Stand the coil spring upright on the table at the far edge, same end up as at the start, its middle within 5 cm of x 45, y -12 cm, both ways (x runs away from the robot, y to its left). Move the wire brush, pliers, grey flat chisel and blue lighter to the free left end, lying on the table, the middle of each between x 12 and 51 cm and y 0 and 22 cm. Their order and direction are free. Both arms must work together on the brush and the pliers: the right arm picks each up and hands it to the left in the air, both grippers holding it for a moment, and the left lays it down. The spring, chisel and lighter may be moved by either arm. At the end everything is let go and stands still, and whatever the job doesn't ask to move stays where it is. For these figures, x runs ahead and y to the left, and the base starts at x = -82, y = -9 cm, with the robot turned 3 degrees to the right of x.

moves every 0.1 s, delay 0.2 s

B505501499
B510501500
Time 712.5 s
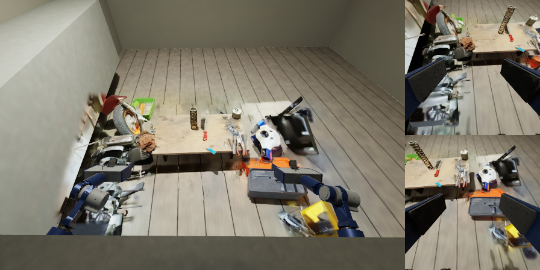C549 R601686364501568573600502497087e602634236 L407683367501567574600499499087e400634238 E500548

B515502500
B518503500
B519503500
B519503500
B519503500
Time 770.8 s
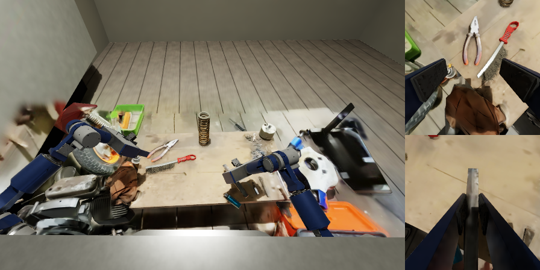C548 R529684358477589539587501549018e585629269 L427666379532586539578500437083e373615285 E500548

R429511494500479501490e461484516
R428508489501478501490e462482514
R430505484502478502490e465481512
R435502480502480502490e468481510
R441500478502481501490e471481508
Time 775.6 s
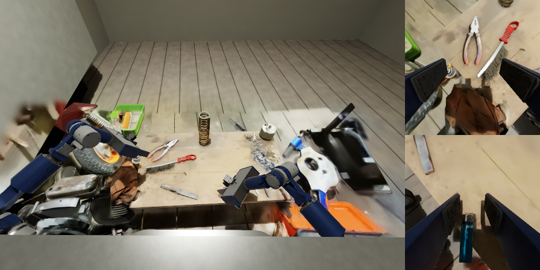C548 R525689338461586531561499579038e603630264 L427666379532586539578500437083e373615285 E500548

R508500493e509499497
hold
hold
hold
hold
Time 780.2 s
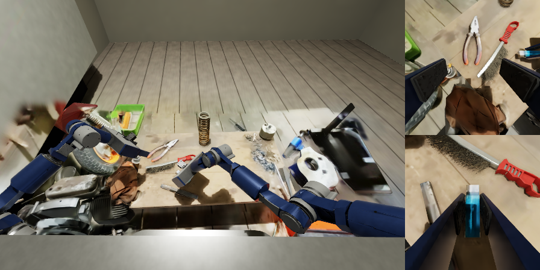C548 R470691359461587531562500578022e555607289 L427666378532586539578500437083e373615285 E500548

R496500498e497498500
hold
hold
hold
hold
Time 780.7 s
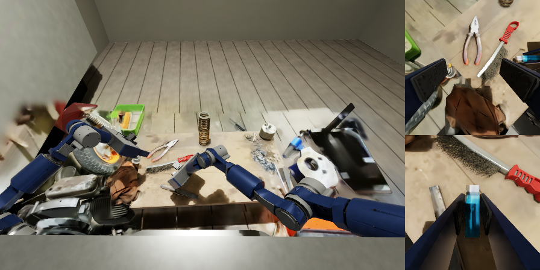C548 R468691358460587530561500580022e552604290 L427666378532586539578500437083e373615285 E500548

R500504501501500499490
R501508501
R500508500
R500508500
R500504500500500500521
R500501500500500500521
R500500500500500500511
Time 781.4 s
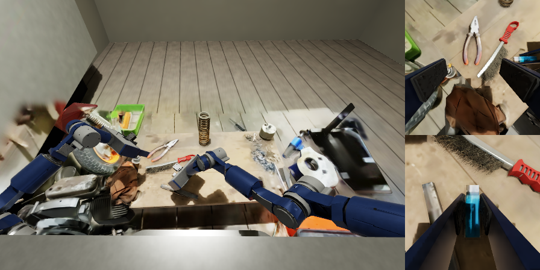C548 R468694358461587531561499579030e550603290 L427666378532586539578500437083e373615285 E500548

hold
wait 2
R500492500
R500483500
R507477496500499500513
R515474493500500500513
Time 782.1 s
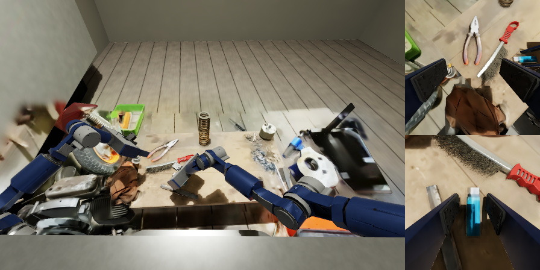C548 R467689359461587531561499580042e553605290 L427666378532586539578500437083e373615285 E500548

R522476489500500499523
R524476488500500500519
R523479489500500500518
R520482490500500500513
R511491495
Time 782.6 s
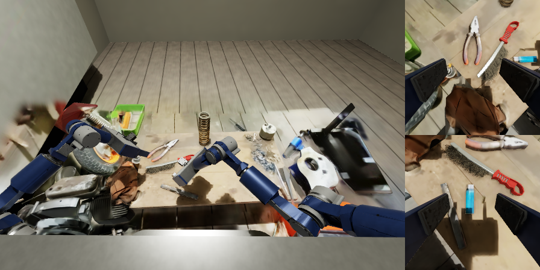C548 R477676354461586531561499580082e564614287 L427666378532586539578500437083e373615285 E500548

R503499499
hold
hold
hold
hold
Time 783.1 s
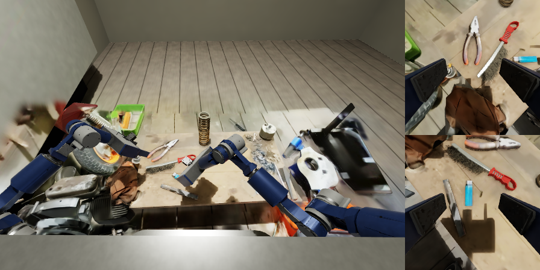C548 R480673353461586531561499580085e568616286 L427666378532586539578500437083e373615285 E500548

hold
hold
hold
hold
hold
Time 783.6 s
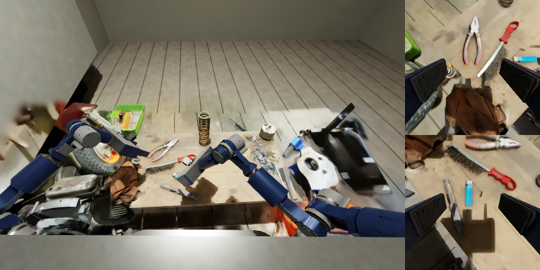C548 R480673353461586531561499580085e568616286 L427666378532586539578500437083e373615285 E500548

hold
hold
hold
hold
hold
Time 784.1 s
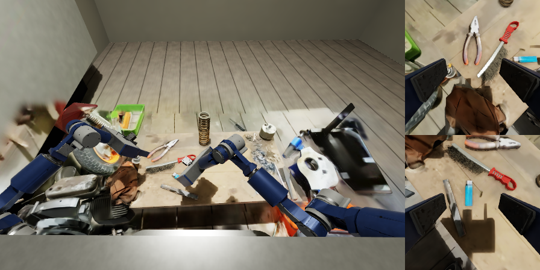C548 R480673353461586531561499580085e568616286 L427666378532586539578500437083e373615285 E500548

done
